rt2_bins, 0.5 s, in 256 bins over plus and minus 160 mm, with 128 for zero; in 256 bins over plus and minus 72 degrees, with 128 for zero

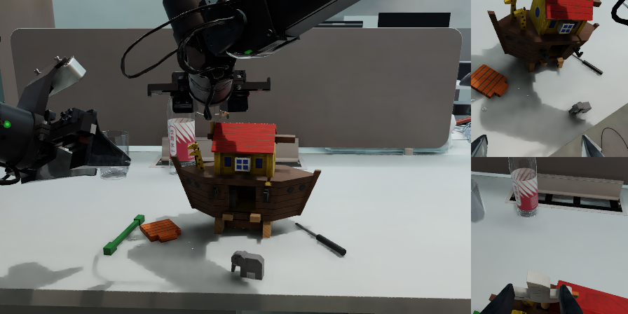R 440 49 210, 90 12 -43, 13 -99 1, 32. L 261 161 164, 66 -60 -45, -50 -80 33, 66. Camera -223 -18 306, 96 4 -26, 4 -100 0

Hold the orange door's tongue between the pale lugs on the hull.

0 94 109 135 128 127 133 140 157 124 100 107 192 165 9
